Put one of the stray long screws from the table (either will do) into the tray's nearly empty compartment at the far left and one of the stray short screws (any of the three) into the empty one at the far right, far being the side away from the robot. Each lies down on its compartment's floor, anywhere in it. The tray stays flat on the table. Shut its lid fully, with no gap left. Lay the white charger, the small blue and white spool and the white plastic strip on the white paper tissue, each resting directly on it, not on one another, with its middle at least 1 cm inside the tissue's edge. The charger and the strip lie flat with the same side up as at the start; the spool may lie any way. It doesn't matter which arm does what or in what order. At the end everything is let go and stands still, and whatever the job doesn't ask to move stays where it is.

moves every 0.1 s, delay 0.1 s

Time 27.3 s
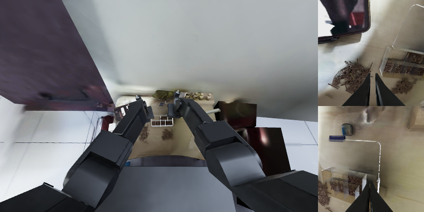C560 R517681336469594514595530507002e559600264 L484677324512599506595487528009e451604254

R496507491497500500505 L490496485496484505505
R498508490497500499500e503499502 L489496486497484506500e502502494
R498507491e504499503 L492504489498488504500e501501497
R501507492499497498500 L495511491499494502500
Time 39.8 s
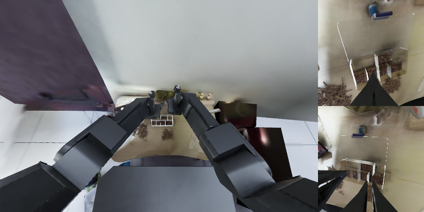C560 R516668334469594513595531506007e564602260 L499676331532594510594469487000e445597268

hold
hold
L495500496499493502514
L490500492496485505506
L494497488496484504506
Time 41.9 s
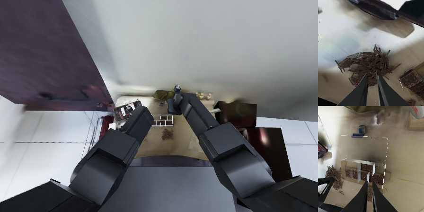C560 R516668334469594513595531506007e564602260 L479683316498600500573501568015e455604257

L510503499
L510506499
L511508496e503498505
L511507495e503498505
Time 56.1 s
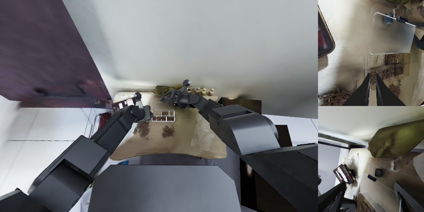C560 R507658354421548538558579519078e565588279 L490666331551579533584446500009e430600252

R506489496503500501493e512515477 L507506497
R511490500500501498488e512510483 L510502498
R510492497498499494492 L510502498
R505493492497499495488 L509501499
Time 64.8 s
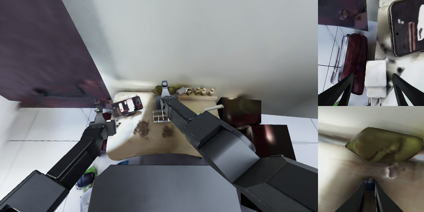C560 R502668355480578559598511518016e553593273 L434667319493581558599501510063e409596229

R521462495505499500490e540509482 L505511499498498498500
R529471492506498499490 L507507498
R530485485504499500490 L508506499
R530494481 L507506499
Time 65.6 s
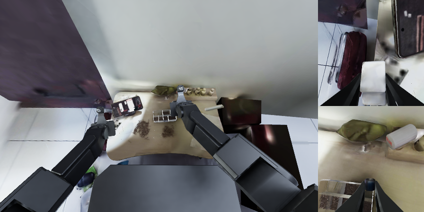C560 R523660341480577561598511519016e577600253 L435671320493582557599500511037e410596230

R534496482 L502501500500500499489
R534495483 L501501499499500500489
R535495483
R535495482
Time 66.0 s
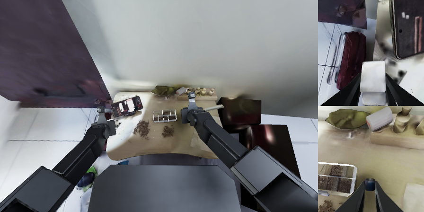C560 R533660333480577560598511519016e586600245 L435671320493582557599500511037e411597231

R535496482
R535496483
R534495483
R534495483
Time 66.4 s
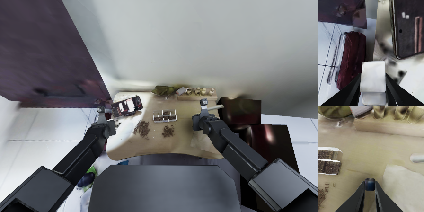C560 R547661324479577561598512519016e597597235 L435671320493582557599500511037e411597231

R535496482
R535496481e522488476
R534496482e521488476
R533498483
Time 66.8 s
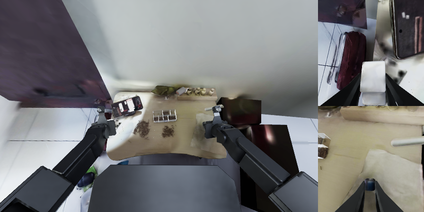C560 R559662316479577561598512519016e605593227 L435671320493582557599500511037e411597231

R529500486
R527501488
R521501490
R516505494
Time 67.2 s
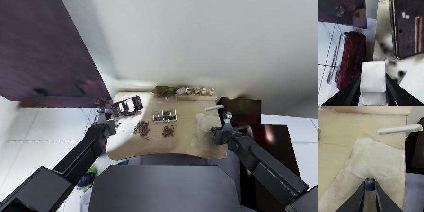C560 R566663311479576561597512519016e610590222 L435671320493582557599500511037e411597231

R512507498
R511510499
R508506499
R505505501
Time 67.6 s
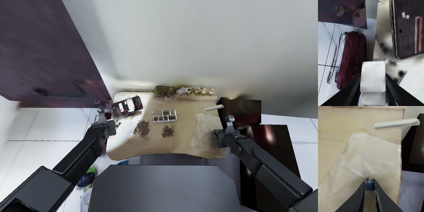C560 R569666309479576561598511519016e611589221 L435671320493582557599500511037e411597231

R503505502
R504507502
R502507503
R499506503
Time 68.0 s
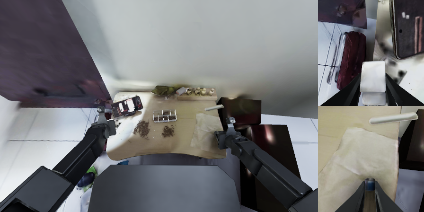C560 R571668308480576561598511518016e611589221 L435671320493582557599500511037e411597231

R497503504
R497501505
R497501504
R498501504
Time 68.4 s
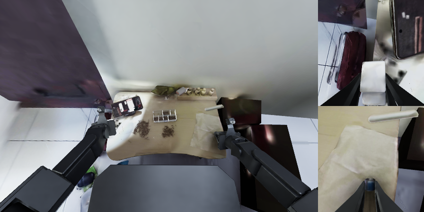C560 R571669308480576562598511518016e610590221 L435671320493582557599500511037e411597231

R498501504
R498501504
R498501502
hold
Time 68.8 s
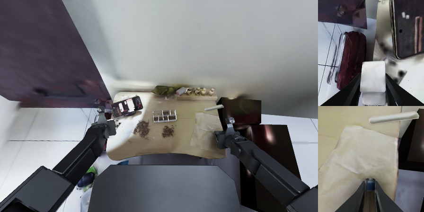C560 R571669309480576562598511519016e610590222 L435671320493582557599500511037e411597231

hold
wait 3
R499501499500500500521 L501487495
R499500499500500500521 L501473490
R500500500500500500515 L510462490503504499490
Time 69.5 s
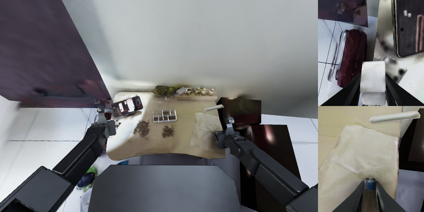C560 R570670308480576561598511519026e610590222 L436670318493584554599500513036e410596230

R502496503 L512458492505505500490
R503496503 L521469498505508501490
R503496503 L534482500504512500490
R502497502 L537490500502513500490
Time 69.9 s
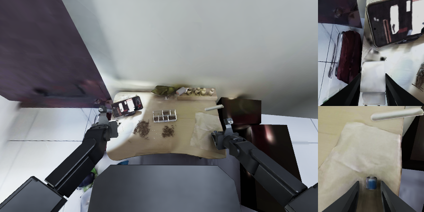C560 R570670308479577561598511519034e609590222 L444660314497583556600500505036e408595226

R502498501 L521490503502508500490
R502490500 L525489506503507499490
R502483499 L532489507504509499490
R502476500 L543490505504512498490
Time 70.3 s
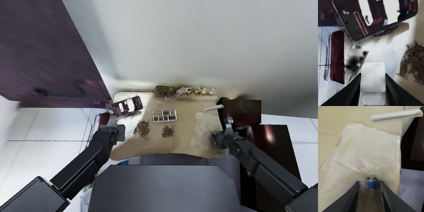C560 R570668309480577561598511519034e610590222 L454661311503584554600501492036e409596227

R503486495 L529490505503508499490
R502489496500498500500 L525490506503507499490e509504504
R503487498 L530490507504509500490e510505506
R506483500500498499500 L539492505503510498490
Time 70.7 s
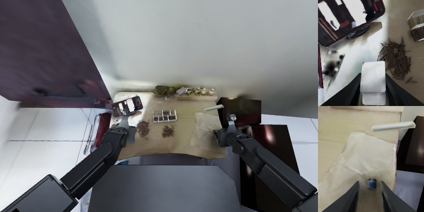C560 R570662309479576561597510520034e612588221 L466661310511583554598501479036e413598230

R505488499 L527493505502507499490
R505495501499494498500 L520495504502506500490
R505498503498490497500 L525497503502509501490
R510498508498489495500 L535497502502511500490
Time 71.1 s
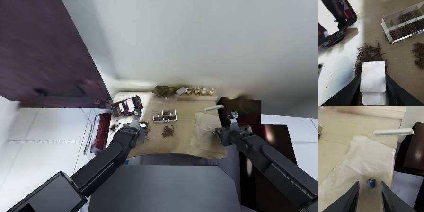C560 R570659309475577558595509529034e616585222 L480660309519583552594500466036e418600233

R511498510499493495500 L525495505502507499490
R511501510499493495500 L522496504502506500490
R508505508498490495500 L525498504502508501490
R513503513498489494500 L536498502501511500490
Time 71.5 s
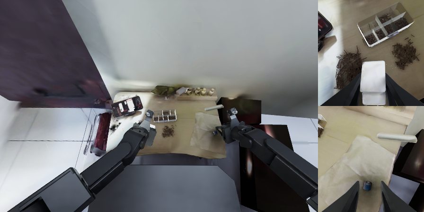C560 R571658313471579554591505542034e619582228 L492660309526583550590499455036e422601237

R514501511499494495500 L526496504502507500490
R515502510499494495500 L521497505502506500490e512503507
R510505508498489495500 L524499503501508501490
R514503514499489494500 L534498503501509500490
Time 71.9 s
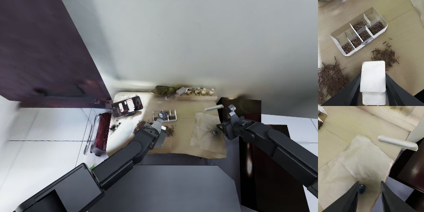C560 R573658316468581549585502552034e620580233 L502660307531583547584499446036e427602240

R516500512500495495500 L525495506503507499490
R514502509499494495500 L522497505502507500490
R510505507497489495500 L524500502501509501490
R514502515498489494500 L534499503502510501490
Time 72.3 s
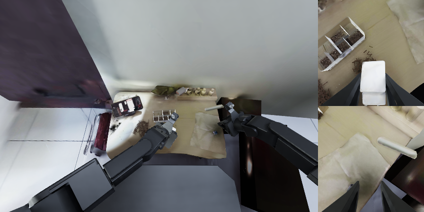C560 R575659319466583543577498564034e621577240 L514660307537583543577498436036e433603245

R516500513500495495500 L526496504502506500490
R515502510499495495500 L524497503501506499490
R512505507498490495500 L525500502501509500490
R514501516499490494500 L532500504501510501490
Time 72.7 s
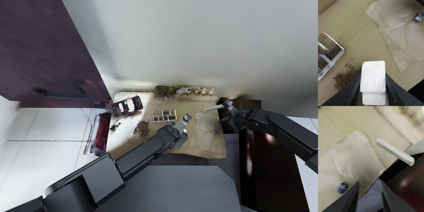C560 R577659323465586538567495574034e621575247 L526660305542583538569499428036e440603250

R512500513499495496500 L525496505502506500490
R509502510499494497500 L524497504502506499490
R508505507498490495500 L525501501501509500490
R510503514498490494500 L531502503501510501490
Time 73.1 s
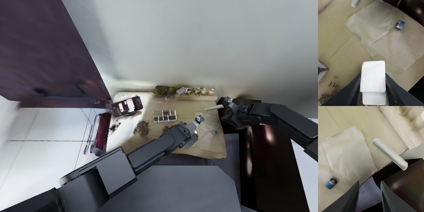C560 R581660327466588532557492582034e621572254 L537661304546582533560498420036e447602255

R504500513500494498500 L526496505502506499490
R502502513499492497500 L524501504501506500490
R505506510497487495500 L524510501501510501490
R504501517499490496500 L520511504501508501490
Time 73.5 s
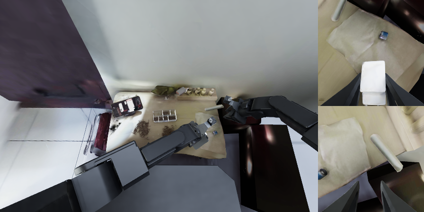C560 R584660330467591525543491590034e619569262 L549661303551582527549499413036e456601260

R507500520499489495500 L514510506501503500490
R509504516497484493500 L505515505
R510504521497484492500 L497522503
R509501524498484493500 L496521504
